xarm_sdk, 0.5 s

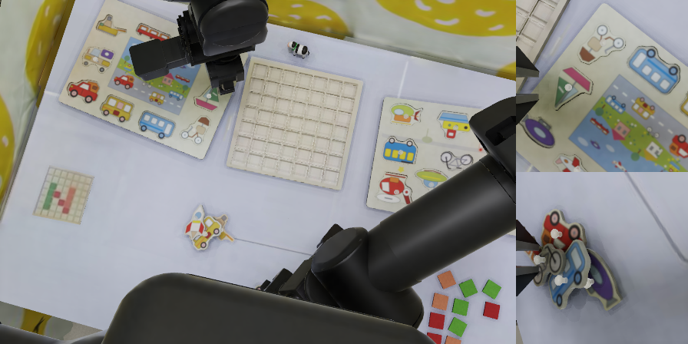R 34 -33 35, -43 16 -89, -45 -89 5, 16. L 405 152 73, -3 3 -100, 85 52 -1, 17. Camera 149 20 821, 15 4 -99, 26 -97 0
right.set_servo_cartesian([34.3, -33.2, 35.2, 176.5, 26.9, -28.5])
right.set_gripper_position(125)
left.set_servo_cartesian([404.5, 151.6, 72.9, -179.4, -2.6, 121.4])
left.set_gripper_position(135)

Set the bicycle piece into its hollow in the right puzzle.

right.set_servo_cartesian([33.7, -35.1, 28.8, 176.3, 27.0, -28.6])
right.set_gripper_position(0)
left.set_servo_cartesian([404.5, 151.6, 72.8, -179.5, -2.6, 121.4])
left.set_gripper_position(139)
